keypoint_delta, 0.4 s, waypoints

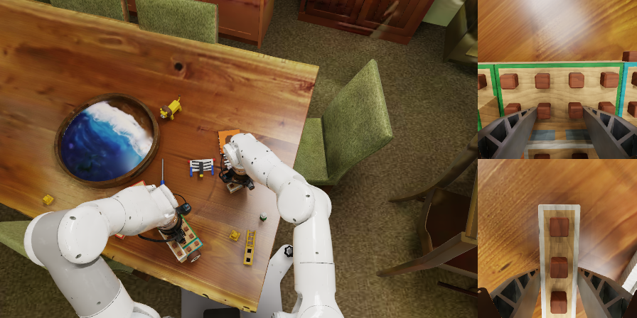R 4 1264 467, 1 100 0, -51 0 86, 31. L -232 1181 253, 1 100 -1, 61 -1 -79, 45. Camera 1285, -1 91 41, 100 1 0

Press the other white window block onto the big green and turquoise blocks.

R497469497493500508505500486 L500492501509499486491501510
